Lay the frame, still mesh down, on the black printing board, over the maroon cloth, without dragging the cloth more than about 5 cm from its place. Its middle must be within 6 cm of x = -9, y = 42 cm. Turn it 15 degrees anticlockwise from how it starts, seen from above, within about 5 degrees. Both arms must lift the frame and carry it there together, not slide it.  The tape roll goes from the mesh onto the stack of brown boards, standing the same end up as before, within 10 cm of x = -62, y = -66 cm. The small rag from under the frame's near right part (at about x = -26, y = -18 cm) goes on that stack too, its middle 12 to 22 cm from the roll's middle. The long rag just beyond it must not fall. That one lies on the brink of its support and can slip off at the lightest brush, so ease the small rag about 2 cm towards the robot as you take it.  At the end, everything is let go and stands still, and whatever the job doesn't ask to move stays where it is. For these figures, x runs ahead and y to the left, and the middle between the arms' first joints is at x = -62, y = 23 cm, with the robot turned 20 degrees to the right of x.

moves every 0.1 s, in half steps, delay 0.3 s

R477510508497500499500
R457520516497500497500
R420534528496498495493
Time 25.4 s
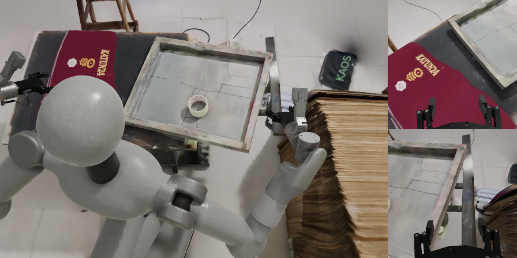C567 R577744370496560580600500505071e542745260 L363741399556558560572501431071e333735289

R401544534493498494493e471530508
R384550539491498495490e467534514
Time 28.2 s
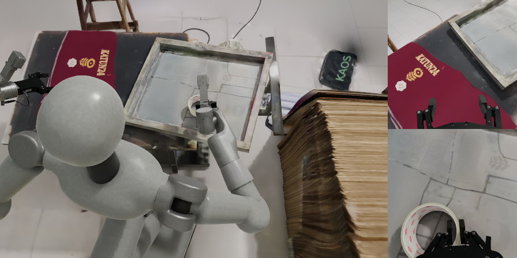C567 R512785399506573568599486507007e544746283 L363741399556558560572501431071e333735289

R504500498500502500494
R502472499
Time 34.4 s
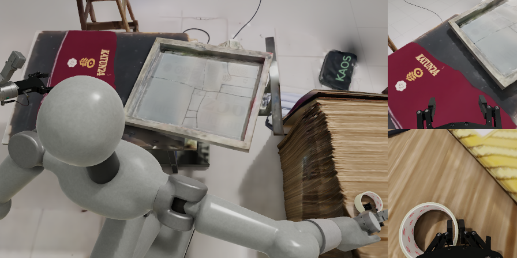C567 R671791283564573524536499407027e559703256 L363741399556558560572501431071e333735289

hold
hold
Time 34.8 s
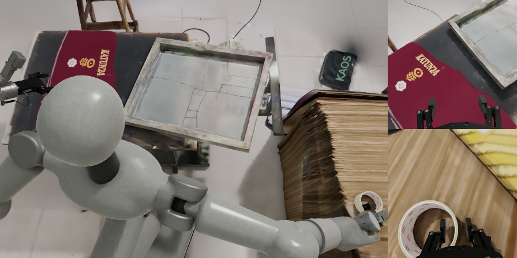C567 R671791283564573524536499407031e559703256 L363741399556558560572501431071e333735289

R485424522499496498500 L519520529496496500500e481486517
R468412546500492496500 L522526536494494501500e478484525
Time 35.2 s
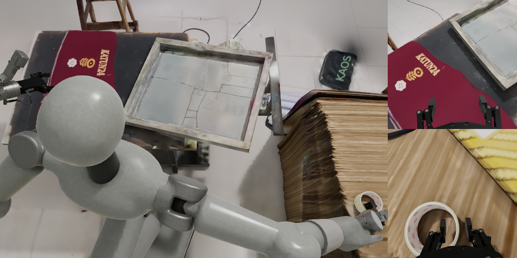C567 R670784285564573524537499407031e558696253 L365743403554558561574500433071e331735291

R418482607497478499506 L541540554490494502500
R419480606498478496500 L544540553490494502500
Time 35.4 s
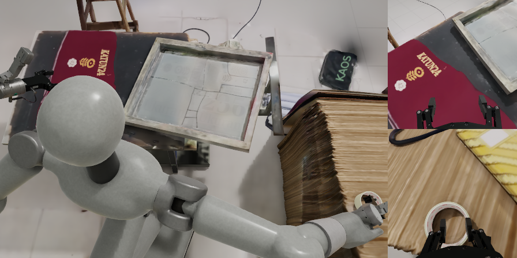C567 R666778290564572527540499408032e557690251 L366746406553560560576499435071e330734293

R420478608500478496505 L550540550489492500500
R418480607498478496500 L551540548489492500500
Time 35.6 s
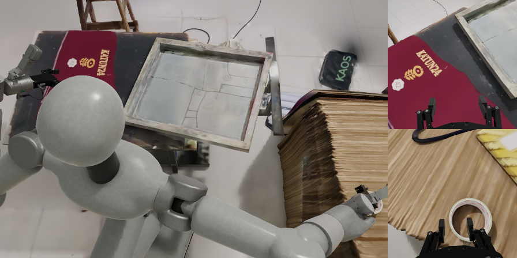C567 R658776300562572530546498411036e556685249 L370751411550563559578498437071e329735298

R418480609498478496505 L555538546490492502500e502514566
R417482610499478498500 L556538544490492502500e507514567
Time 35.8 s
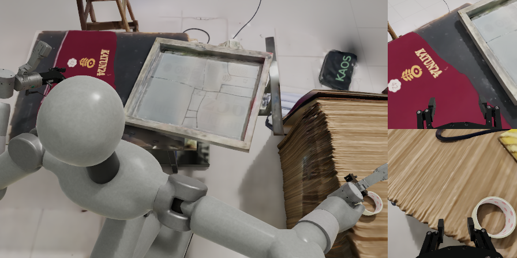C567 R648774313560571536554496416039e555683248 L375756417547567558580495441071e329738307

R416484608499478498505 L559540536490492502500
R413486611499478498500 L563538536489492500500
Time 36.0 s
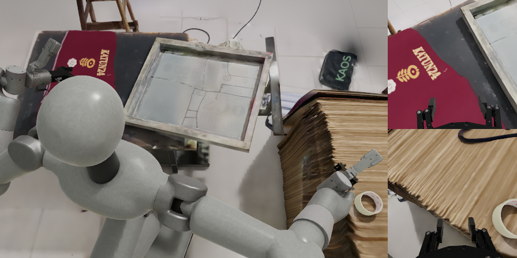C567 R640772324559571539560494420042e555682248 L380761422545569557582493444071e329740313

R413486611499478498505 L570534531491492499500e508500564
R414486613499476498500 L563536530491492504500
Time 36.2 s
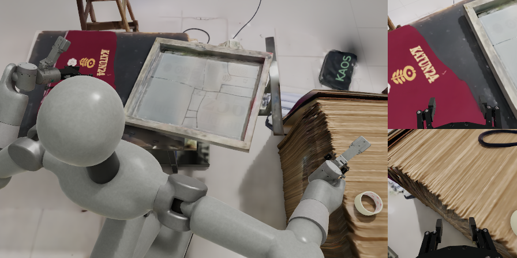C567 R633770334557570543566493425044e555683248 L385765426541572556584493447071e331742320

R414486613499476498505 L567538524490492502495
R412486614502478499500 L572534521489492500495e533516562
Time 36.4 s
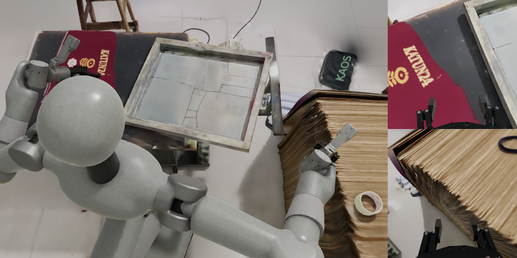C567 R624768345554570546571491430047e556686249 L392769429540574554586490450071e333744326

R410486615502478499505 L575532513489492500500e540520557
R410486615499478498500 L573530512490492502500
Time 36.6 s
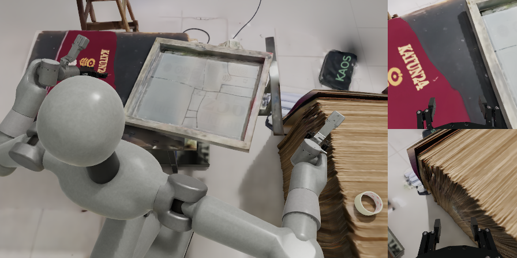C567 R616767356551570550576489436050e558691252 L398773432537576553588489454070e335745332

R407486612502478499505 L577530508489492500500
R402488612502476499500 L581528507491492499500e558524545
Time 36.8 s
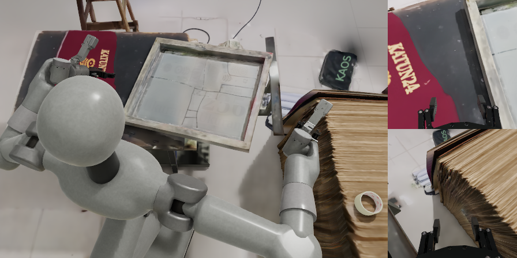C567 R608766366548570553581488442052e559698255 L405777433535579551590488458067e339747338

R396496603499476498505e496588567 L580526503492492501500e547512543
R390500599502478499500e490586572 L574526501492494501500
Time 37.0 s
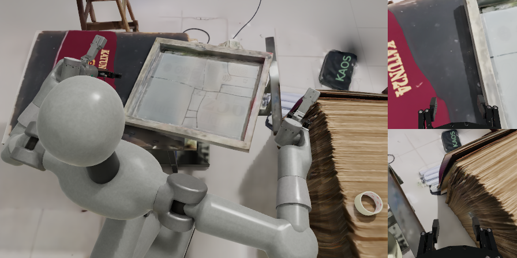C567 R602765374546570555584487447054e560704259 L410780433533581549591487460067e343750341

R386518584501478502505 L567522499491494499500
R386522575498478501500 L557520502493494499500e530498535
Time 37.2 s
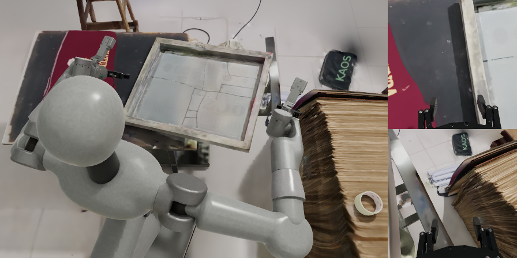C567 R593764384542570558587486454057e560711265 L418783434531582548592486464067e349752345

R412512558499484498500 L545514503496496500500e511484535
R430508545499488498500 L529512503497498503500
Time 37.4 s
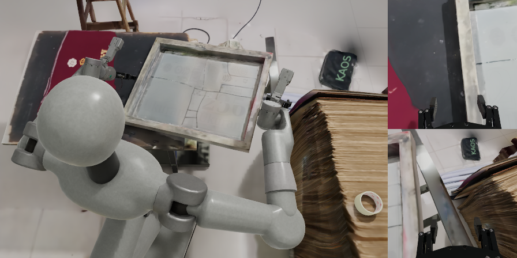C567 R582765393538569561590485460060e559719272 L424786434529584546593486467067e354754349

R464506522499492498500 L516506502
R485502511 L509500501e499494509
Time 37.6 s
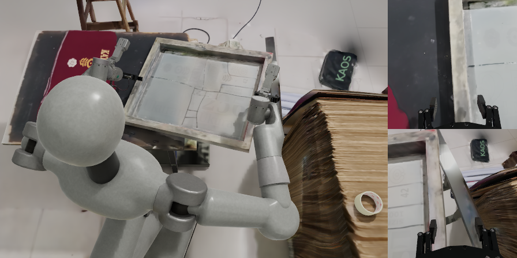C567 R570767401534569564593485467062e558724279 L431788434529585544594484469067e358754352

L501498502e494492507
hold
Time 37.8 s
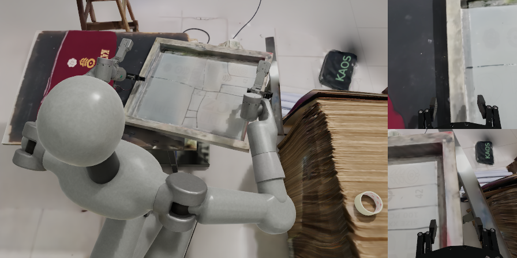C567 R567768403533569564594484470062e557726281 L432789434527586544594485470067e358753354

hold
hold
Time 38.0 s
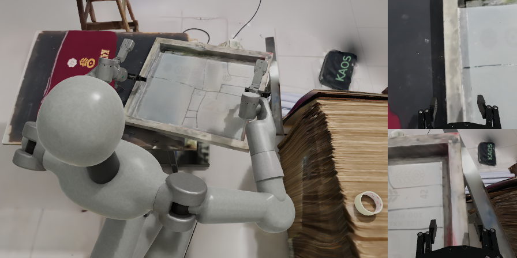C567 R566768404532569565594484470062e557726282 L433789434527586543594485470067e358753354

R509516501 L508516503
R517532504 L516532506
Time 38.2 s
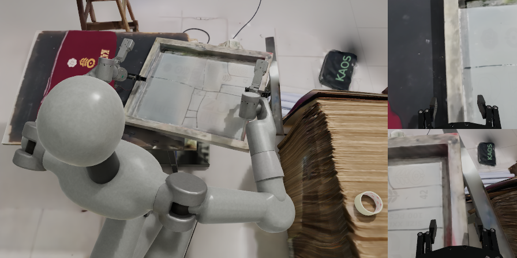C567 R566768404532569565594484470062e557726282 L433789434527586543594485470067e358752355

R518542501 L520542500e498492510
R513546499 L517542499e494488511
R508546499 L505538502
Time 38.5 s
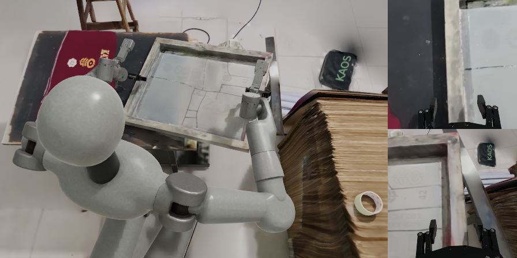C567 R568770405532569565594484471062e557726282 L434792435527586544594485470067e359752355

R504544498 L504538500
R499528498499502503460 L504524498500500500460
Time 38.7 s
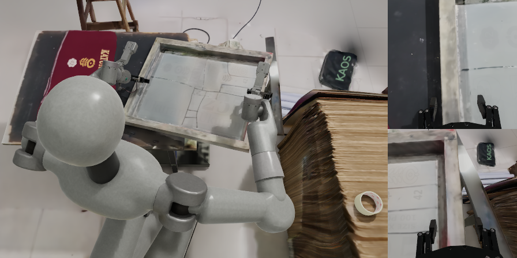C567 R569774405532569565594484471062e556727282 L436796435528586544594485470067e359752355

R497514497499502503460 L502512495497500499460
R497504499500500500460 L501504497497500499460
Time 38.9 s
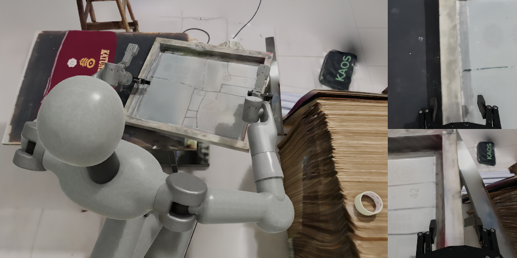C567 R570778405532569565594484470062e556728282 L436799436527585544594485470067e358752356

R500502500500500500469 L503502497500500500465
R502502499500500500474 L508500494499502498473
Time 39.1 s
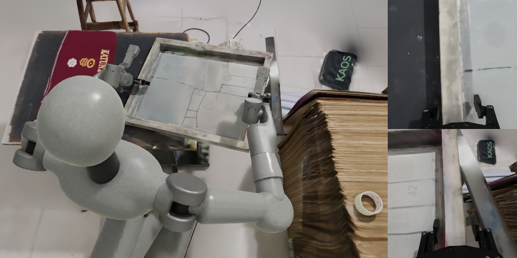C567 R570779405532570564594484470031e556728282 L436801435527586544594485470036e358752356

R500500500500500500474 L508500494499502498473
R500500500500500500474 L508500494499502498473
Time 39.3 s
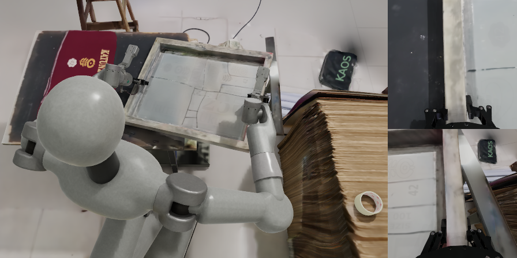C567 R570779405532570564594484470028e556728282 L435801436526586544595486471028e358752355

R500484500 L508484494
R500468500 L508468494
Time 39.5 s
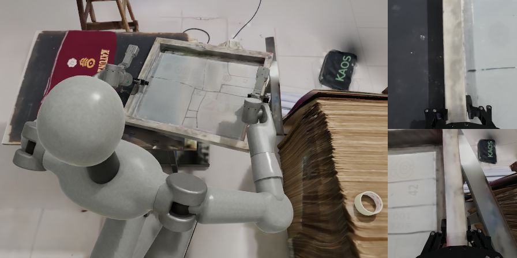C567 R570779405532570564594484470028e556728282 L435801436526586544595486471028e358752355

R498454501 L508452499
R500442504 L508444503
R499438509 L509440507e489476524
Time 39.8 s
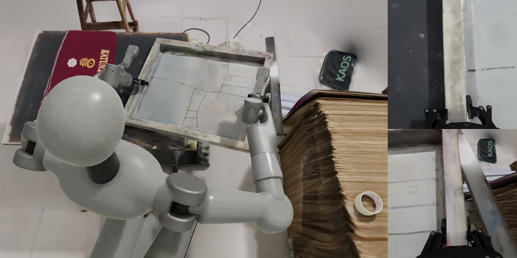C567 R570779404532570563594484470028e556728282 L435800435526587543595486471028e358752356

R499440509 L509444507e484470529
R497458508 L508460508
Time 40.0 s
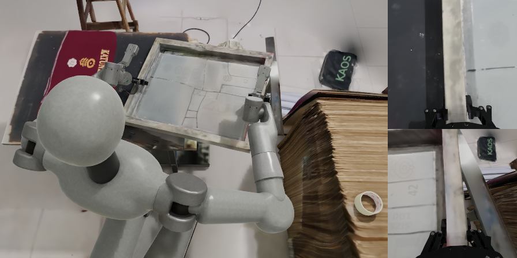C567 R570775403532571563594484470028e556727282 L435796434526587542594486470028e358751357

R499474507 L509478505
R498486505 L507488501
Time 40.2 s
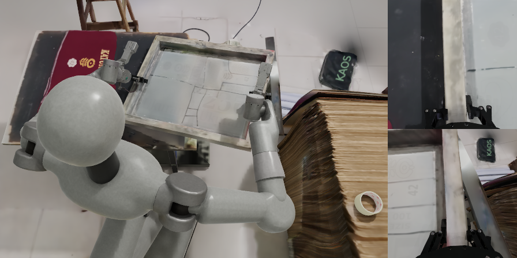C567 R570770404532571563594484470028e557726282 L436792434526587542594485471028e357749358

R496486506 L507488501
R496486506 L507488501
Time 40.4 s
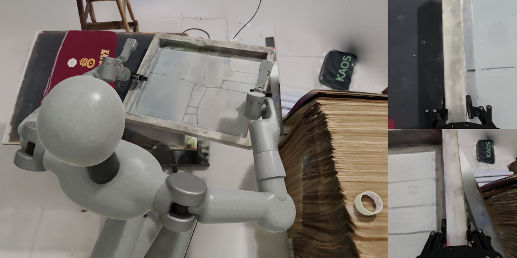C567 R570769404532571563594484470028e557726282 L436790435527587542594485470028e356748359

R498486505 L507488501
R498486505 L507488501
R496486506 L505488502
R475492517 L483490507502498499490
R455496528503496501490 L461490510
R420506543503492503490 L424494515501496502490
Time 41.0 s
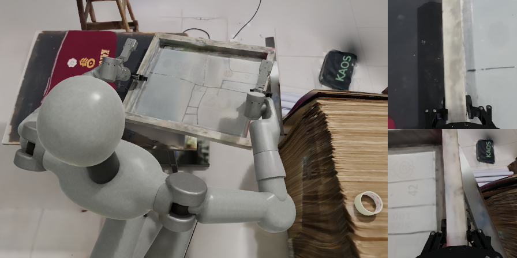C567 R570769404532571563594484470028e557726282 L436790434527587543594486470028e356747359

R400512551502492504490 L401496518501494502490e429458482
R387512557502492506490 L387498520502492504490e423450478
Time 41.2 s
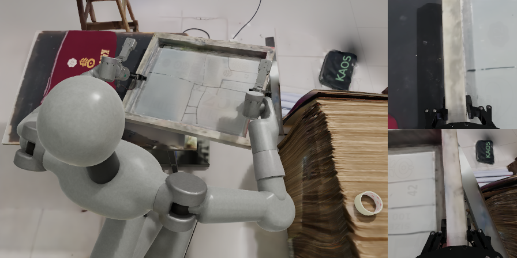C567 R567769406532570564594484470028e556727284 L432789435526586543595486471028e353746359

R383512557502492506490 L385496521502492504490
R382514555502492506490 L383498517502492504490
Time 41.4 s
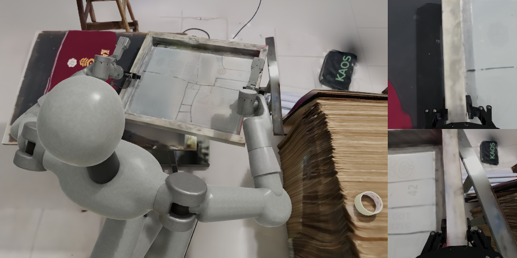C567 R558771410530571564595485472028e554730289 L422790437524587543595487473028e347743357

R379516554502490506490 L383498516502492504490
R379518552502490506490 L382498509500492504490
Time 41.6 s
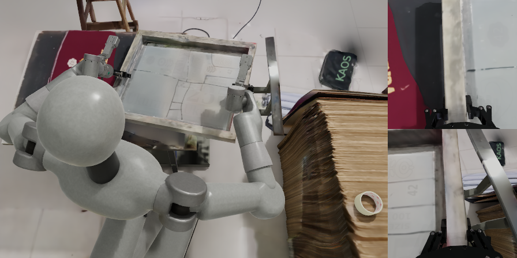C567 R547773415528571565596486474028e550734295 L411790439522587544596488475028e340738354

R380516549502490506490 L381496507500492504490
R378516546503490507490 L382494503502492504490
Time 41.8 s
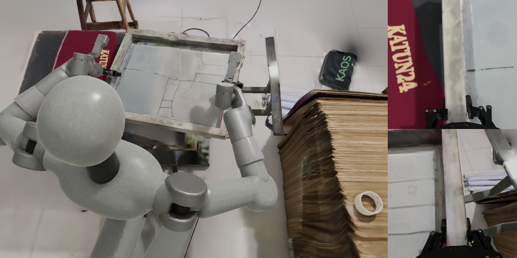C567 R536775420525571566597488477028e546738301 L399790440520587545597490477028e334732351

R377516544503490507490 L382494498502492504490
R377518538501490506490e434528548 L379496493501490506490
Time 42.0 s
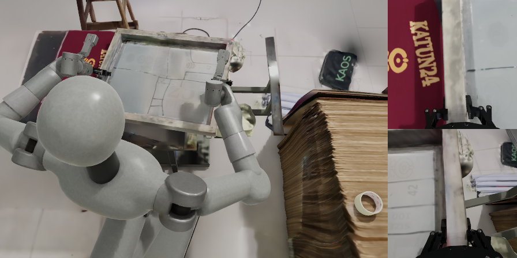C567 R528777423522571566597489479028e543740305 L390790441518587545597491479028e330728349

R375516534501490506490e428528546 L379496487501490506490
R372522527501492506490 L379500487501492506490
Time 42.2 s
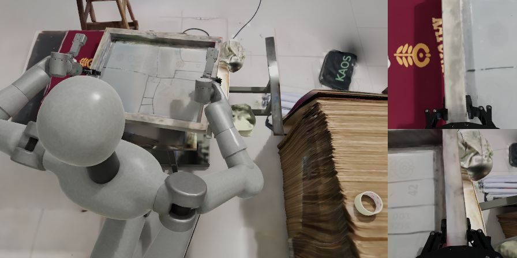C567 R514780428518571568598492483028e536743311 L375790441515587546598493483028e324717345

R372526522501492506490 L377504487499496509490
R380532519501492506490 L384510484499496507490e527398523
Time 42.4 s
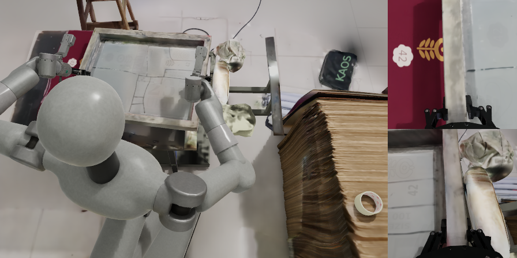C567 R503781432515572568599493486028e530745316 L364790439512587547599493487028e321703344

R387534520501492506490 L395512484501494506490e517444510
R400536521502492506490 L408516489501494506490
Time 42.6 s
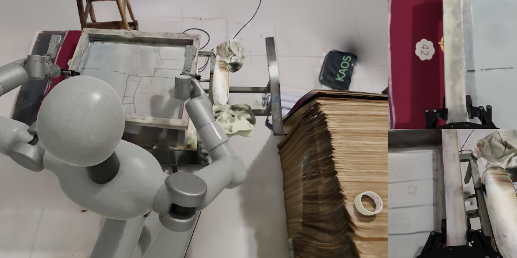C567 R491784434512572569599495488028e523747319 L352790438509588547599496489028e322688346

R408540520502492504490 L418522487500494504490
R423536518502494504490 L432522494502494504490
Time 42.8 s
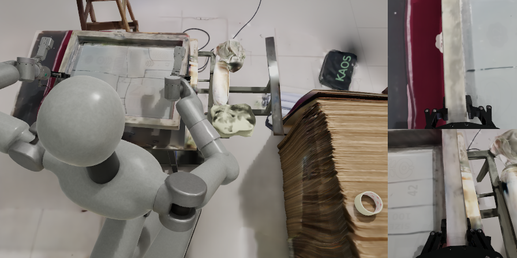C567 R483787435510572569599496490028e519748321 L343791437507588547599497490028e323682347

R433534516502494504490 L442526492
R456528510 L466526497
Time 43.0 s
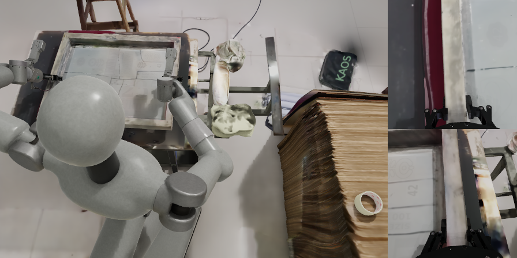C567 R472793437506572569600498493028e513748324 L332794435504588547600499493028e324680348

R476522506 L483524501
R488520503 L497524503
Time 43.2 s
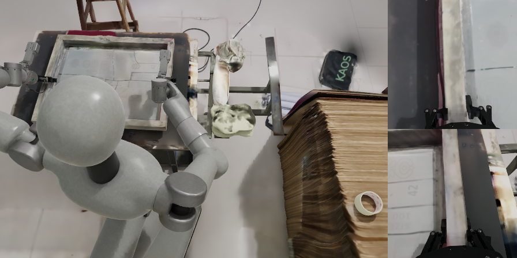C567 R465797439504572569600499495028e509749326 L326797434502588547600501495028e323681347

R492522501 L502524504
R494514502 L502514504
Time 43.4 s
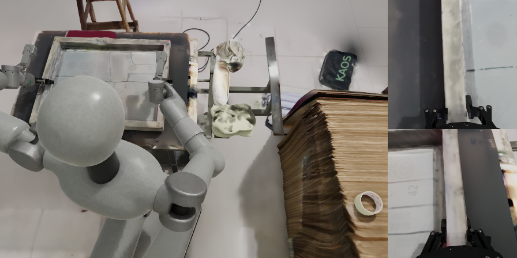C567 R463800439504572570600499496028e507749326 L324799434502588547600501495028e323684347

R494506501 L503504503
R495504498 L503502497
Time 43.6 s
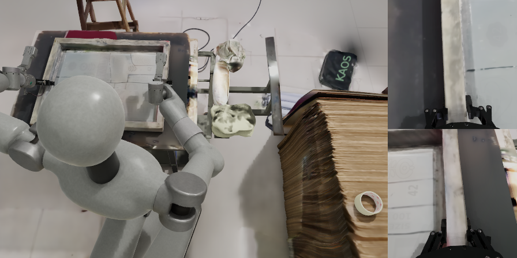C567 R463802439504571570600499496028e506749326 L324802434502588548600501495028e322687347

R495504498 L503502497
R495504498 L503504497
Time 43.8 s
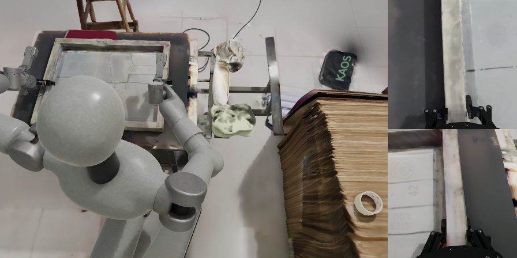C567 R463802440504571570600500495028e506749326 L324802435502588548600501495028e322688347

R495504498 L503504497
R495504498 L503502497
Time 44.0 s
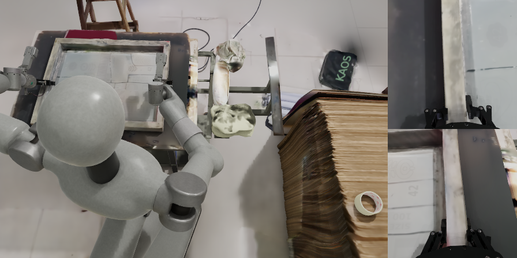C567 R463802440504571570600499495028e506749326 L324802435502588548600501495028e322688347

R495504498
R495504498498500501526 L503502497500498500526
R495504498498500501526 L503502497500498500526
R495504498500500500523 L501502497498500501523
R499504498500500500506 L494502501498500501507
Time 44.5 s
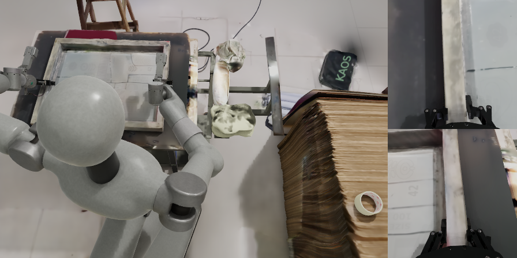C567 R463802440504571570600500495029e506749326 L324802435502587549600501496029e322688347

L496500502
L497502497
